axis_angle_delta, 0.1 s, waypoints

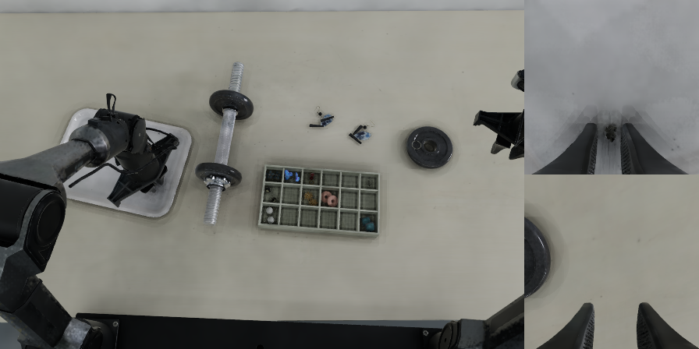R 347 -423 107, 3 -1 -100, -33 -94 0, 26. L 299 234 20, -2 0 -100, 80 -60 -2, 15. Camera 0 2 855, 36 2 -93, 3 -100 -1

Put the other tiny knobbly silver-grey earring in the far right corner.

right position: 0.0 0.0 0.0; rotation: -0.66 0.69 0.29 0.1; gripper: 2.5
left position: 0.1 0.0 -0.6; rotation: 0.16 -0.47 -0.86 1.0
